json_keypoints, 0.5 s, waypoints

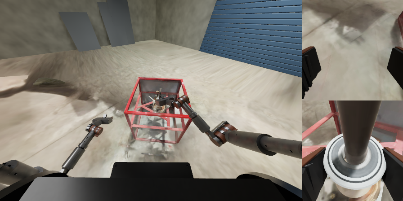R 764 -84 445, 77 31 -56, 37 -93 0, 52. L 668 468 264, 75 3 -66, 2 -100 -3, 72. Base. Camera 154 0 1030, 71 1 -70, 1 -100 0
{"right": {"points": [671.7, -120.4, 512.4, 750.3, -50.2, 444.7, 777.0, -116.8, 444.7]}, "left": {"points": [578.3, 464.3, 343.8, 669.1, 422.2, 263.3, 667.3, 514.1, 265.6]}, "base": [0.0, 0.0, 0.000]}

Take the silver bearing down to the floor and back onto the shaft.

{"right": {"points": [671.6, -121.0, 511.9, 757.3, -67.5, 444.6, 770.8, -101.7, 444.7]}, "left": {"points": [578.2, 464.3, 343.9, 669.2, 422.2, 263.5, 667.2, 514.1, 265.7]}}
